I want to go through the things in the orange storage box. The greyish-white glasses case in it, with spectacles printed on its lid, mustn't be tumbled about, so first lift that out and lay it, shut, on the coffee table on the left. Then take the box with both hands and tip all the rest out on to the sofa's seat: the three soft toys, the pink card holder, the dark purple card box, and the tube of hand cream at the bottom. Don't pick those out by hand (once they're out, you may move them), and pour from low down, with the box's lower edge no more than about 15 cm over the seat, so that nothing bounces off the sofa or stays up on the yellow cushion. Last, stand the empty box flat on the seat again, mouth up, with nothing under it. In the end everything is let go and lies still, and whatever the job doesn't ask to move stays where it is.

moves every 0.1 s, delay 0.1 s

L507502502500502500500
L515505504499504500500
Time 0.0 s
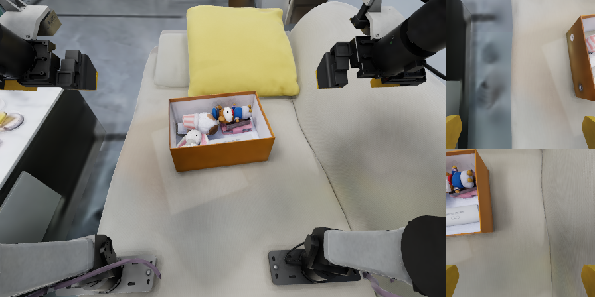C554 R561563341496588548600501507094 L426565336497588548600501504094

L527508507498508500500
L534510511498512501500
L533510512499512501500
L533512512498513501500
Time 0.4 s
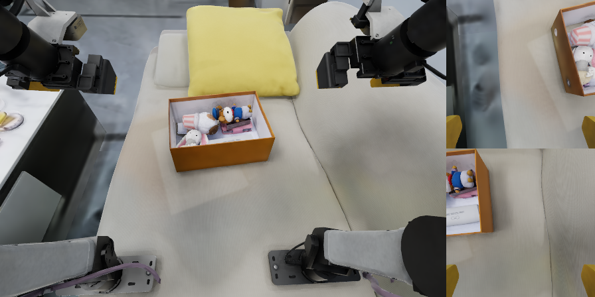C554 R561563341496588548600501507094 L435567337503589546600500493094

L535512512498515501500
L529510511498513501500
L531511511497516502495
L534511512498520502495
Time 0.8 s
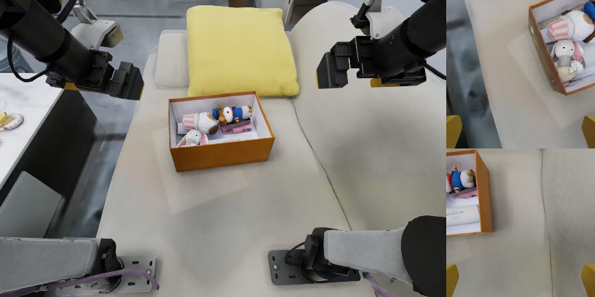C554 R561563341496588548600501507094 L446571340510591541598500478093

L526507510499516502500
L528505511500518501500
L534504511500521500500
L542504514499525499500
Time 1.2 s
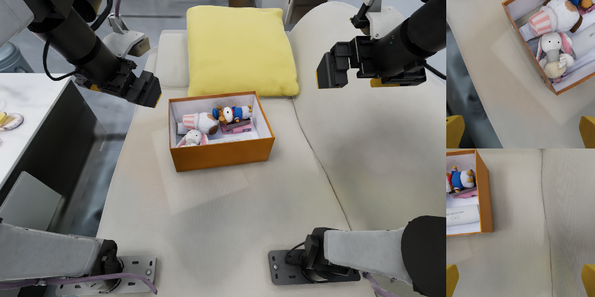C554 R561563341496588548600501507094 L455576342514593534593500462090

L544503516500527498500
L544502515500528498500
L544502513500528498500
L544504512500528498500
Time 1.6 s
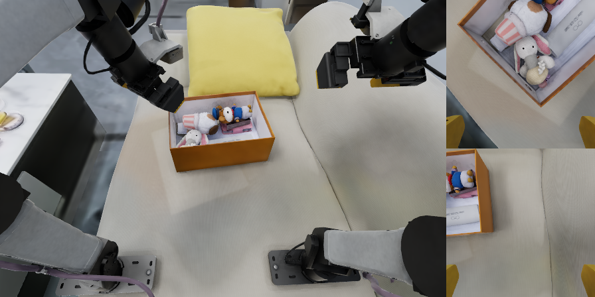C554 R561563341496588548600501507094 L467581347521595525580498440090

L544505512499528498500
L545507512499528498494
L546508512499529497494
L533504508500521497500
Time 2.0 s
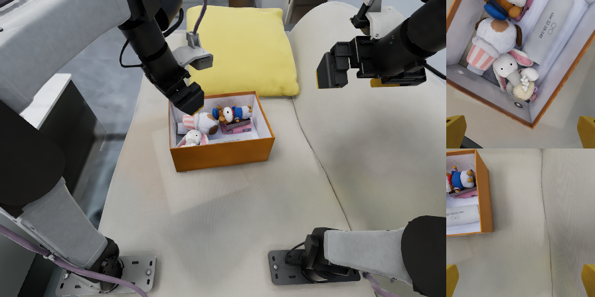C554 R561563341496588548600501507094 L480586350525596514562495422086

L533505508500520497500
L536505509500521497500
L535506509500519496500
L536512508499519496500
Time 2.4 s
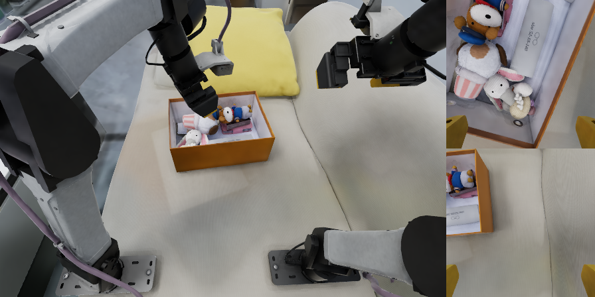C554 R561563341496588548600501507094 L489590353527596505546492412084

L535512508500517496500
L536511509500517496500
L529508506500514497500
L524507505501511497500
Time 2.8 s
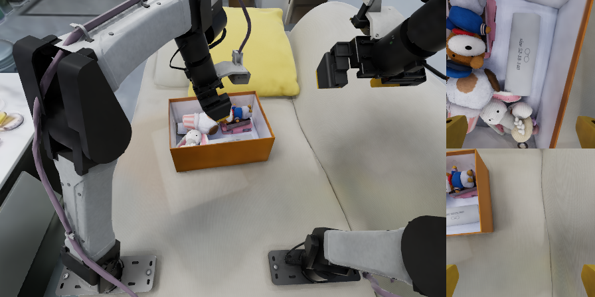C554 R561563341496588548600501507094 L497595355527596499533489406084

L521505505502508496500
L520504505502507496500
L520504506502506496500
L518503505501505496500
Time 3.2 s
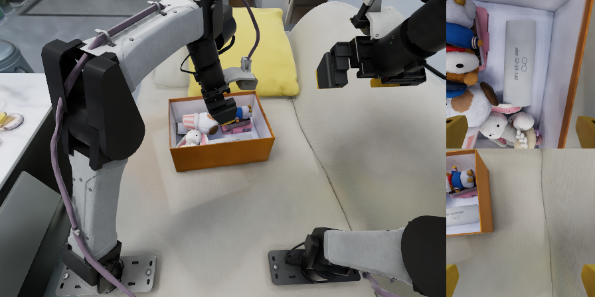C554 R561563341496588548600501507094 L502599356527596496527488404084

L518502505501505496500
L517502505502504496500
L516502504502504496500
L516503504502503496500
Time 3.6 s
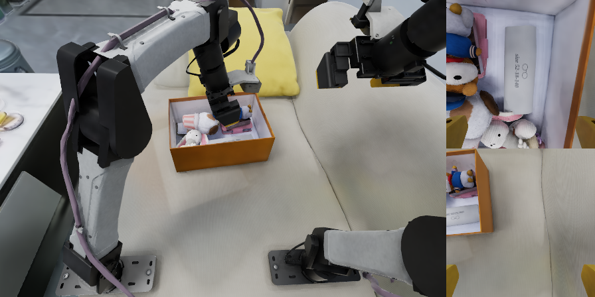C554 R561563341496588548600501507094 L504601357527596495524488404084

L513503503501503497500
L511502502500502497500
L510501501500502497500
L510499502501502497500
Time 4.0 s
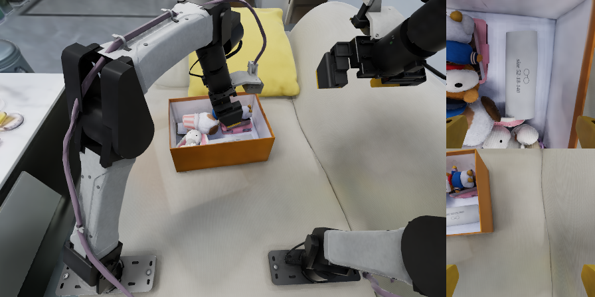C554 R561563341496588548600501507094 L506602357527596495524489403084

L509498501501502497500
L509498501501502497500
L508498502501502497500
L506498502
L503499502
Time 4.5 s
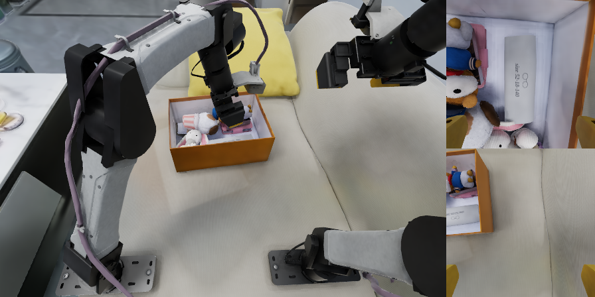C554 R561563341496588548600501507094 L507603357529596495522488403084

L502499501
hold
hold
hold
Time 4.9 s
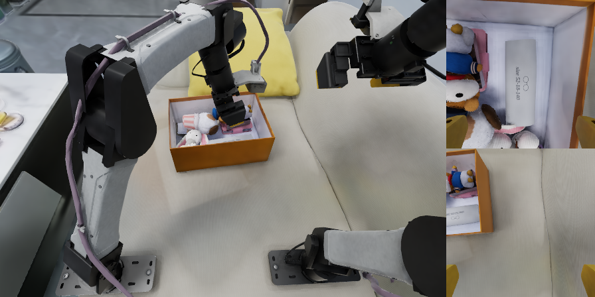C554 R561563341496588548600501507094 L508602358530595495522489403084

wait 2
L500505500500500500493
L501510499499500500493
L501524496498501501487
L500537492496502502490
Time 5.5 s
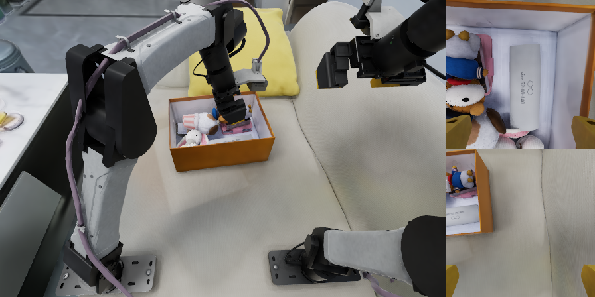C554 R561563341496588548600501507094 L509602359531595498521491403078

L499542489495503502493
L499538489496502501500
L498530490496502501500
L498525490496501502500
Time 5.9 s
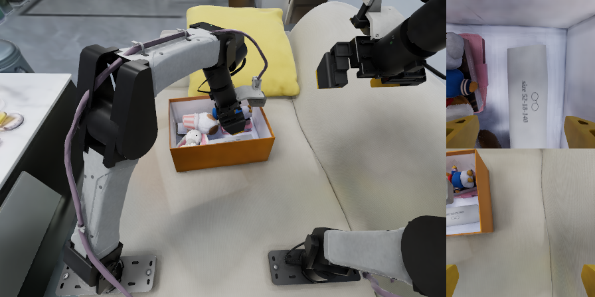C554 R561563341496588548600501507094 L511615359531595496519489402066

L498522491497501501500
L498523491497500502500
L496522490496500502500
L497519491496500502500
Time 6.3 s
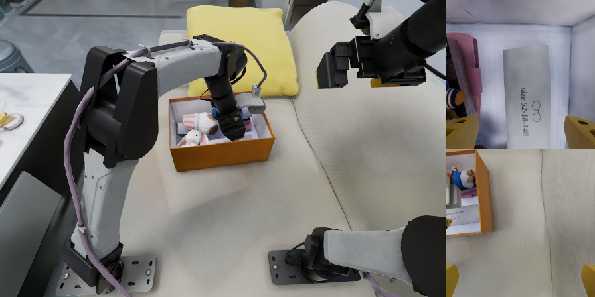C554 R561563341496588548600501507094 L512620359532595495518489402066

L496518491496500502500
L496520491496500502500
L496522490496499503500
L496524489495500503500
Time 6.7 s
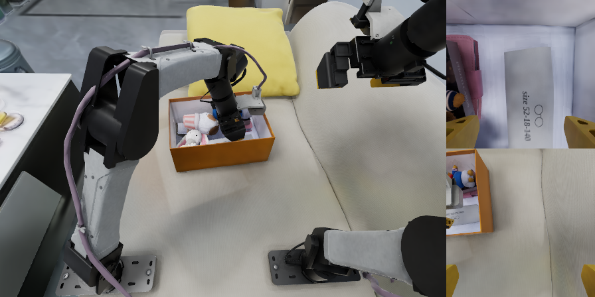C554 R561563341496588548600501507094 L512622359532595497517490402066

L495524488495500503500
L495523488494500503500
L495522488494500503500
L495522488494500504500
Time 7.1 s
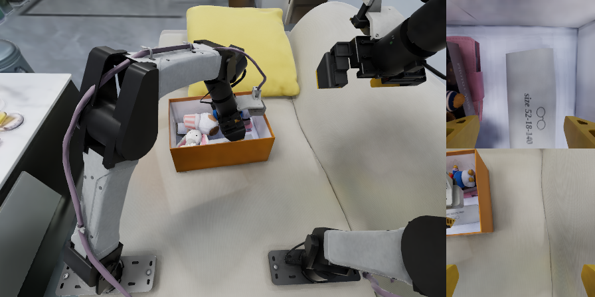C554 R561563341496588548600501507094 L512622359533594497517491402065

L495522488494500504500
L495522488494499503500
L495522488494500503500
L495522487494500504500
L495522487494500504500
L495513486495499506487
L496504483496499508487
L497507484497499510491
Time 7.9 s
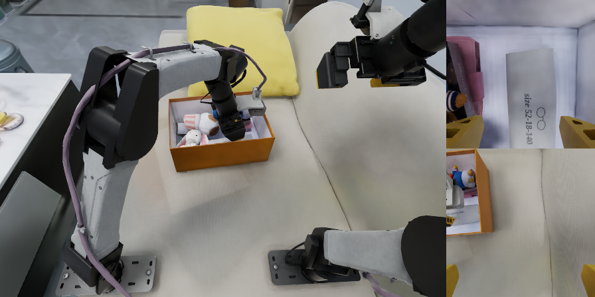C554 R561563341496588548600501507094 L512622358532595497517491402056

L496509491499499511500
L494514499501498509500
L492518502501497508500
L492518502501497506506
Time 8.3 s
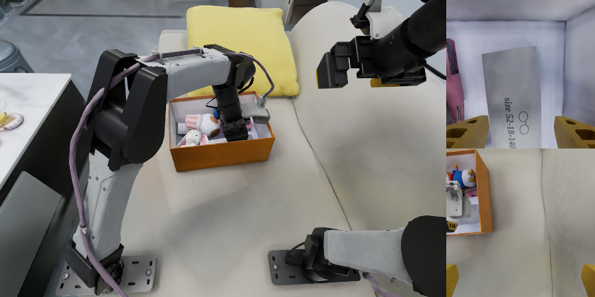C554 R561563341496588548600501507094 L514625355526596494515490402050

L492518499500497505506
L491519496499497505514
L490519494498497505511
L490520494497497505506
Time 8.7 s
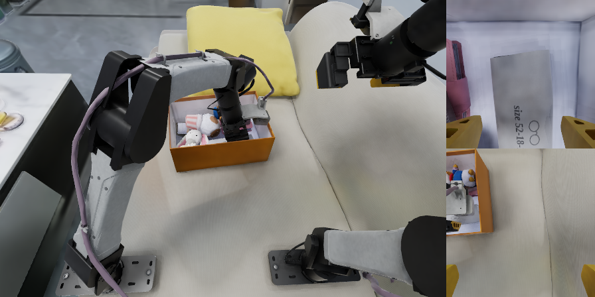C554 R561563341496588548600501507094 L514628357525597498516493401064

L490522494497498505500
L490524494497498505500
L490523494497498505500
L489523495498497505500
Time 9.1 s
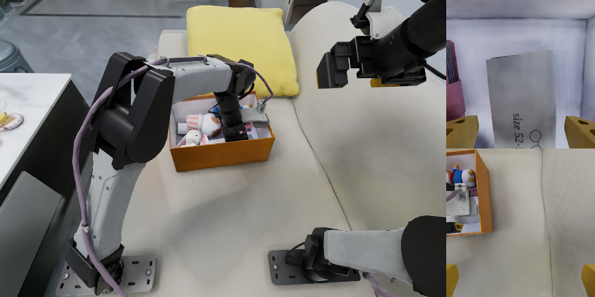C554 R561563341496588548600501507094 L514630357525597497516493402067

L489523495498497505500
L489525494497498505500
L488527495497498505500
L488529494497499505500
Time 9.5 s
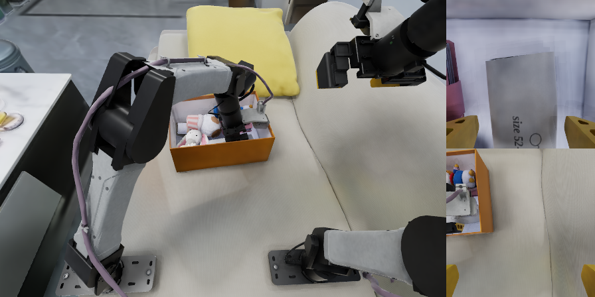C554 R561563341496588548600501507094 L514631357525597498517494402067

L488529494497499505500
L488530494496499506500
L488530494496499506500
L488529494496499506500
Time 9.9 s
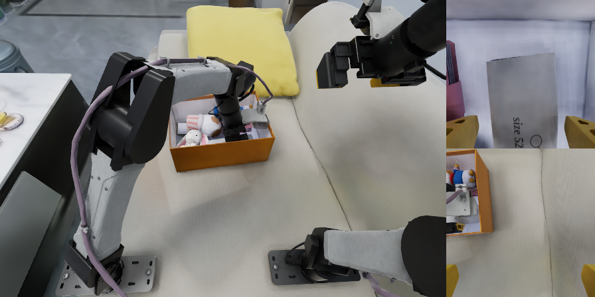C554 R561563341496588548600501507094 L515631357526597499517494402067

L488529494496499506500
L488529494496499506500
L488529494496499506500
L488529494496499506500
L488529494496499506500
L488529494496499506500
L489516493496499505491
L490503492496499504491
L490504491496499504500
L491503494497499505500
L493507496498499504500
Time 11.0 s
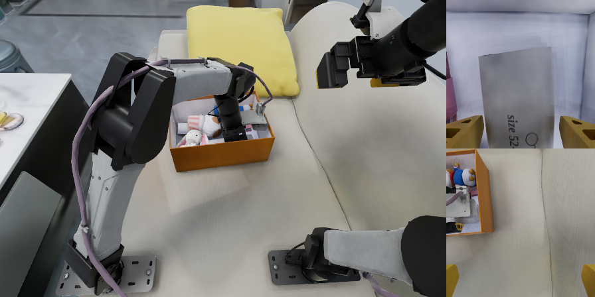C554 R561563341496588548600501507094 L514632356524597497517493402058

L493510498499499503500
L494509499
L493511498500499503500
L492514496499499503500
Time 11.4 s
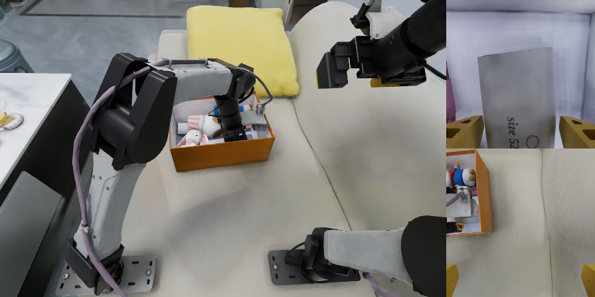C554 R561563341496588548600501507094 L514632356524597497517493402058

L491517495498499504500
L490516493497499504500
L490517494497499504500
L490518494498499504500
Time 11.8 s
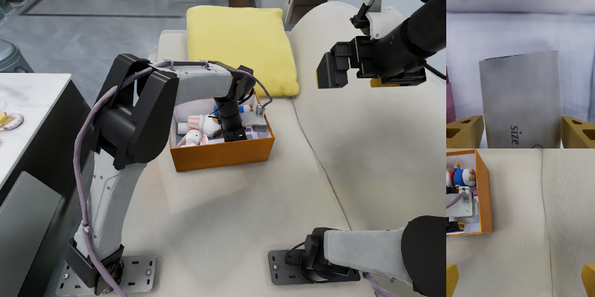C554 R561563341496588548600501507094 L514634356524597498517493402058

L490517494498499504500
L490517494497499504500
L489517494498499504500
L489516495498499504500
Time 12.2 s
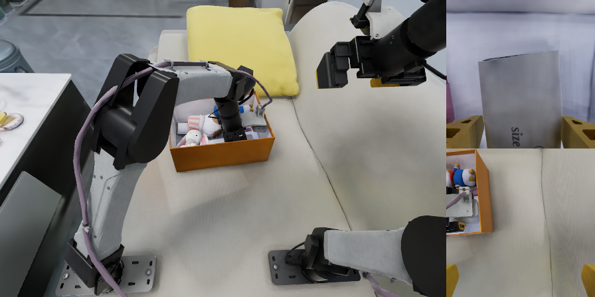C554 R561563341496588548600501507094 L514634356525597497517493402058

L489516494498499505500
L489516494498498505500
L489516495498498505500
L489516495498498505500
L489516495498498505500
L490511494498498505509
L490505493498498505509
L489508492497498504505
L489511493498498504500
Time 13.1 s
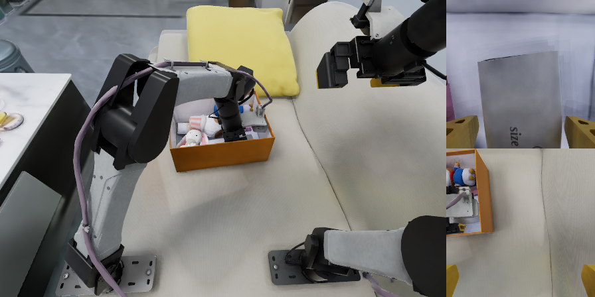C554 R561563341496588548600501507094 L514634356525597498517493402067

L489514493498498504500
L490515494499498504500
L490512495499498504500
L489510494499498505500
